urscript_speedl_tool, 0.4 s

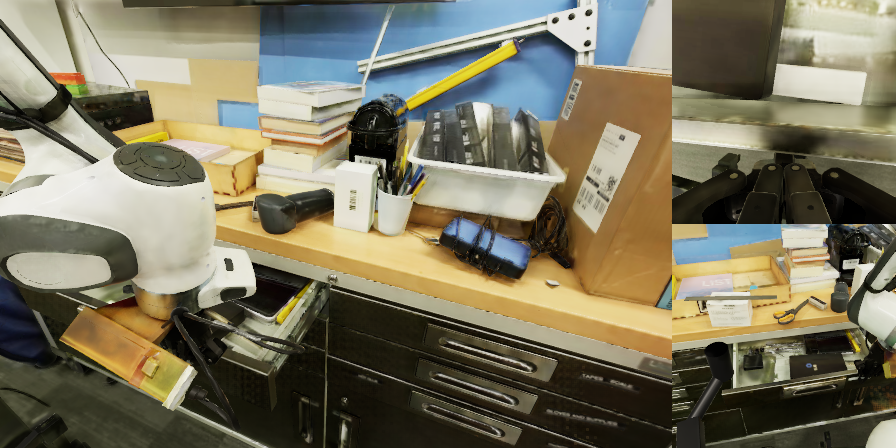R -210 426 342, -18 97 18, 91 23 -36, 0. Camera 329, 2 47 88, 100 -3 0

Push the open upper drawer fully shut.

speedl(in_tool([0.182, 0.000, 0.027, 0.37, 0.42, 0.12]), a=5)
rq_move(255)
